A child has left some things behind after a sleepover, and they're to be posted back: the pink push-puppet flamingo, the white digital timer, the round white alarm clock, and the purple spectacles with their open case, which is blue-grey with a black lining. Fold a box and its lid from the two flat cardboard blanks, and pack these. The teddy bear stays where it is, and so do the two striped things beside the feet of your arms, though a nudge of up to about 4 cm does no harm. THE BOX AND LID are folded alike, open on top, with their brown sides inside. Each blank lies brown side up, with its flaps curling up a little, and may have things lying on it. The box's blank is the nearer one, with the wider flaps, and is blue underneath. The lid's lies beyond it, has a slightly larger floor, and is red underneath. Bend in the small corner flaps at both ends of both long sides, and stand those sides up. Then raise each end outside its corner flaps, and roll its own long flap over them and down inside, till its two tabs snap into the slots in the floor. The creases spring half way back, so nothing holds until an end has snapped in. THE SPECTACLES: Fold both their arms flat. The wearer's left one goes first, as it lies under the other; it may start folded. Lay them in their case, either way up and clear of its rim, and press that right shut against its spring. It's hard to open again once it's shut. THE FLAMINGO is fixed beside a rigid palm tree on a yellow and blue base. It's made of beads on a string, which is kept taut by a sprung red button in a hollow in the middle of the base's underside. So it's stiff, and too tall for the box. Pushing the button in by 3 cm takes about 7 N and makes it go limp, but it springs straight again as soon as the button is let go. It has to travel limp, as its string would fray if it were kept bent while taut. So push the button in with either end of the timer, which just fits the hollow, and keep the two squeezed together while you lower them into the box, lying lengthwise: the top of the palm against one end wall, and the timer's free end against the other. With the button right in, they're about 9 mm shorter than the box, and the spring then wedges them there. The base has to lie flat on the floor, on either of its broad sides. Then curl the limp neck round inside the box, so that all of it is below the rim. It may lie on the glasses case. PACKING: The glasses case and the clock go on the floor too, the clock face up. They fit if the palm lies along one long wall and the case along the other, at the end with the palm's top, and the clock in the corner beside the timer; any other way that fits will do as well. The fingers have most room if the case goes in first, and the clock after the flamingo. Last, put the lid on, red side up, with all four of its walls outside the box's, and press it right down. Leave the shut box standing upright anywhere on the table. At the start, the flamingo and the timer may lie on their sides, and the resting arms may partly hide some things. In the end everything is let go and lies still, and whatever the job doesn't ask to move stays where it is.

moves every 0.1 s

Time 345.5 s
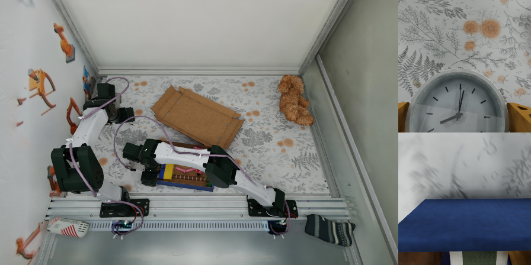C560 R447734333483599502518501598075 L409709389492590542599501517081

R501507502
R502507502
R502507502
R502507502
R502507502500500498506
R502507502500500498506
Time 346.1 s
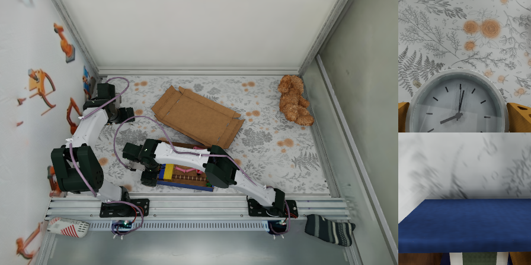C560 R447735333484599502518501598078 L409709389492590542599501517081

R502507502
R501504502
R501502502
R501502502
R501502502501500500508
R501502502501500500508
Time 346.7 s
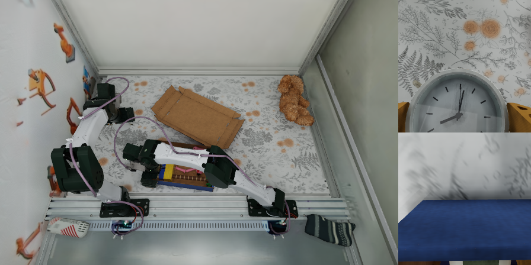C560 R447736333485599502518501598085 L409709389492590542599501517081

R502502502
R501502502
R501502502
R502502502
R502484501501500502500
R504466500502500505500
R505449500503500508500
R505432500504500511500
R502437501504500511500
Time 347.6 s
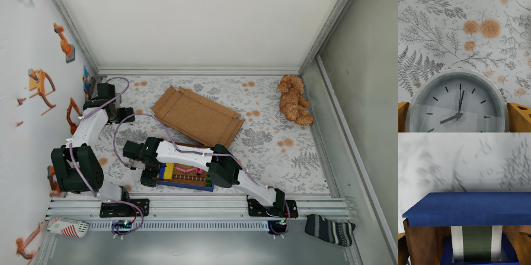C560 R447727333480598504518500598087 L409709389492590542599501517081

R503454501503500508500
R504475500501500503500
R505487500
R505488500
R503487500
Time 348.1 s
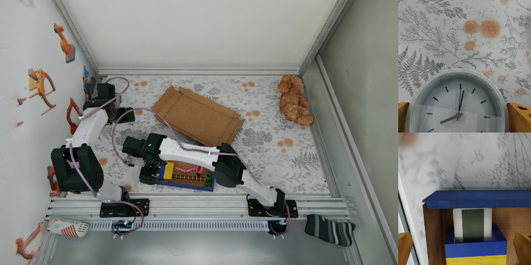C560 R447721334476597505518500598087 L409709389492590542599501517081

R502487500
R502487500
R502487500
R501487501
R501487500
R501487500
R501487500
R501487501
R502487501
R501487501
R501487500
R501487500
R501487500
R502487501
R501487501
R501487500
R501487500
R501487500
R501487501
R514480504500500500487
R527472506500500497487
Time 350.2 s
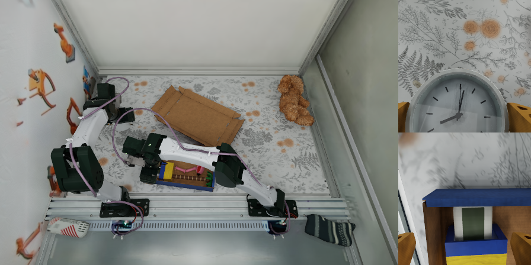C560 R448721333478597504518500598078 L409709389492590542599501517081

R529471506500500497493
R538463507499501496485
R543460507499501495485
R538465505499500495492
R543472504498505497493
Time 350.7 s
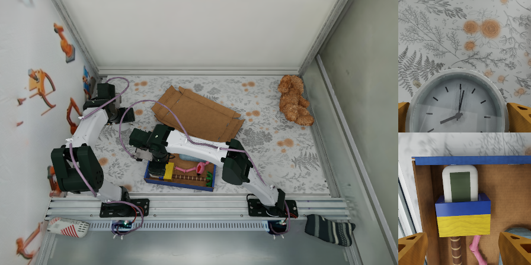C560 R458714336483599503519500598059 L409709389492590542599501517081

R548478504498509499493
R548480504498512501500
R541476508499515506492 L514498494500504500500
R536476509500516508493 L528498488500508500500
R535479508500516508500 L536497483500510500500
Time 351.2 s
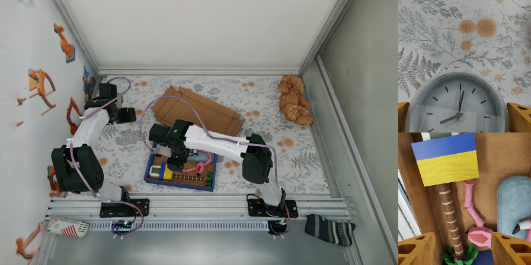C560 R479711337490599502532501595047 L412709389494590543599501513081

R536481507499517508493 L543496476500512500500
R538482507499518508493 L542495473500511500500
R535483505498517508500 L538497473499510500500
R536482505498517508492 L537499473498509500500
R537483504498517508492 L537500472498508500500
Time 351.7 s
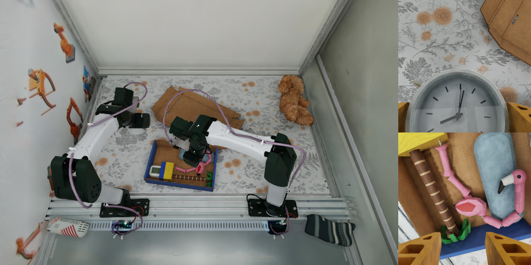C560 R495708339488599503550503587035 L429706382502590544600500495081

R537485503498516507500 L534500472498507500500
R538485502498516507493 L533499471498507501500
R539486502498516507493 L532499472498507501500
R538488501497516506500 L529500473498506502500
R539488501497516506493 L524505472499503502500
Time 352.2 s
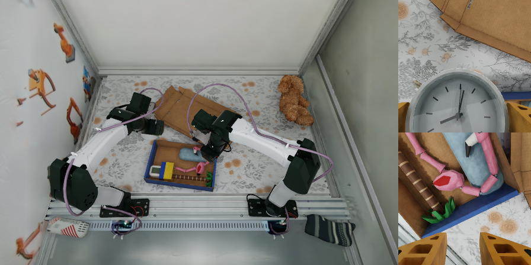C560 R511704342485599505566506575025 L445705374510590543598499480081

R541489500497516505493 L519509471
R541490498497515505500 L514511473499497502500
R538493498497518505500 L516511474500496501500
R537497498495521504500 L519512473501495501500
R536501499494524503494 L523514470501495501500
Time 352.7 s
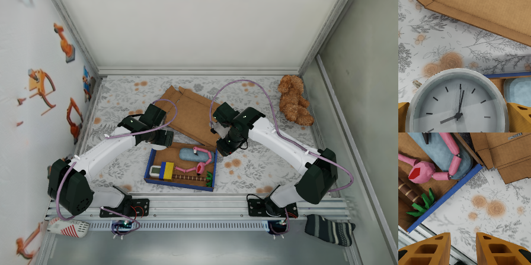C560 R526703345482598508581510558019 L455710364510591539597499476081

R536503500494526503494 L524513471502494500500
R535503499494527504495 L513507483503493500500
R535501498495527504500 L502503493504493500500
R534501499496527504500 L495500500504493500500
R533501499496527504500 L493500501504494501500
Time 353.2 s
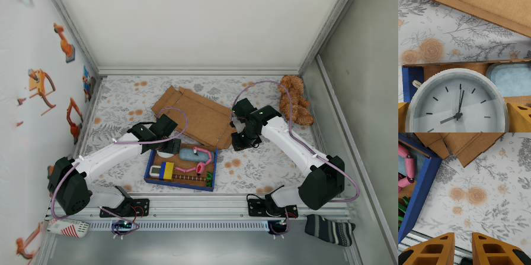C560 R540705348484598509595513527014 L461712358510591539598499478081

R533502499495527504495 L493500500503496501500
R533502500495527505495 L493501500503496502500
R532503499496526505500 L494501499503497502500
R531503498496526504500 L494501499503497502500
R530502499496526504500 L494501499503497501500
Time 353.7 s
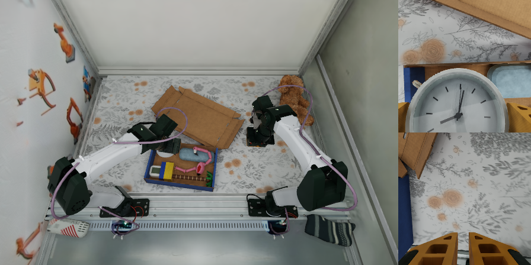C560 R554707352486598510599515492008 L461712358510591540598499479081

R530501500497526504500 L494501499503497501500
R519501497497519504500 L494501499503497501500
R516502496497517504500 L494500499503497501500
R515503496497516504500 L494500499503497501500
R518504497497517504500 L494500499503497501500
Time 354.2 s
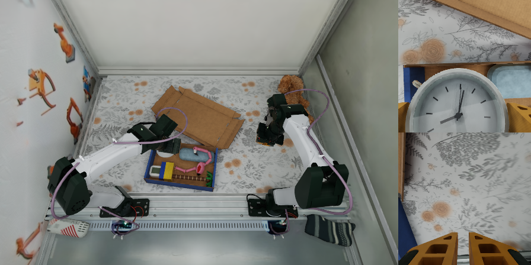C560 R564707353487598512593517468008 L461713358510591540598499479081

R511504495497512503500 L494500499503498502500
R507505495497510503491 L494500499503498502500
R506505496497510503491 L495500499502498501500
R508506496497511503500 L496499499
R508506497497510503500 L496499499
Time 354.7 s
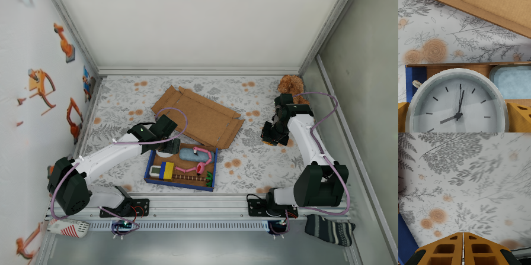C560 R569707354488598513589517457000 L461713358509591541598500480081

R507505497497509503500 L497499499
R506505497497509503500 L497499499
R505504498498509503500 L497499499
R503503498499507503500 L497499499
R501502497499505503500 L496499499
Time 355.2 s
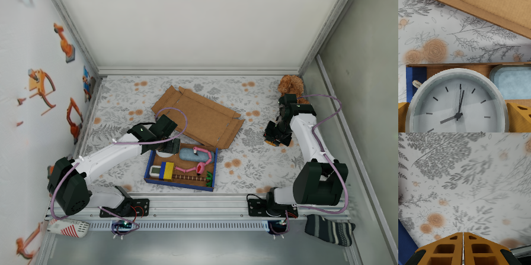C560 R572708354488599512585516450000 L460713358509591541598500481081

R499502497499503503500 L497500499
R498502497499503503500 L498500499
R498502497500502503500
R498502497500502503500
R498502497500502503500
R498502497500502503500
R498502496499502503500
